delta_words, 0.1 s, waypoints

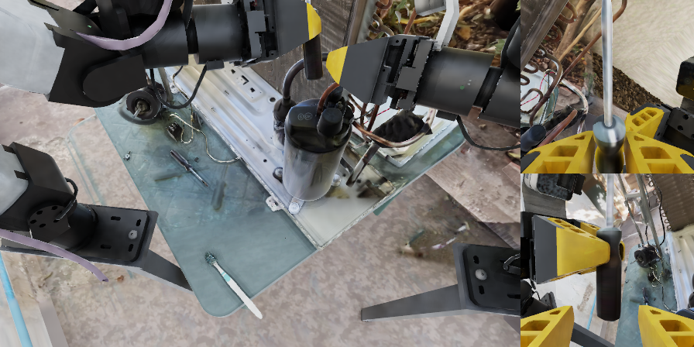R 79 260 270, -83 20 53, 54 57 62, 42. L 37 251 314, 93 22 29, 36 -71 -61, 18. Camera 722, -6 89 45, 100 7 0

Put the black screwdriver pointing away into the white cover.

R left 1 up 1 tipnear 1 L right 2 up 10 tipaway 1 tipright 1 close 18
